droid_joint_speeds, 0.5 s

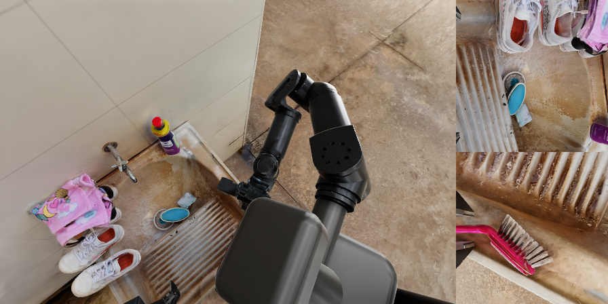R joints -54 -62 108 -142 -134 2 -76, 123 -150 22, -13 0 -99, 0 -100 0, 28. L joints -57 98 -95 -146 72 22 16, 292 227 110, 53 -41 -74, -61 -79 1, 107. Camera 152 6 918, 17 -33 -93, -88 -47 0

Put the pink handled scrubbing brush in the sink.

[-0.03, -0.02, -0.03, -0.06, -0.06, -0.03, -0.04, 1.00, 0.00, 0.00, 0.00, 0.00, 0.00, 0.00, 0.00, 0.00]
